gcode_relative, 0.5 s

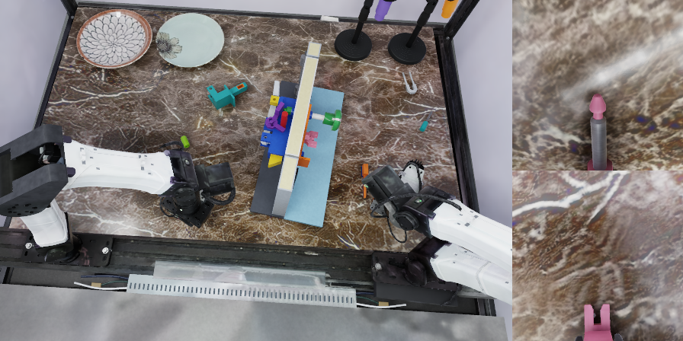R 166 -356 25, 46 -21 -87, -42 -91 0, 15. L 92 126 16, -7 3 -100, -46 -89 1, 12. Camera -156 -26 926, 39 1 -92, 6 -100 2

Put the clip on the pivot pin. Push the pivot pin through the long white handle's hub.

T1 G91 G1 X-5.0 Y-1.1 Z39.7 A-1.5 B1.5 C0.1 S0.0
T2 G91 G1 X2.2 Y-1.4 Z33.4 A-1.7 B1.3 C-0.9 S0.3
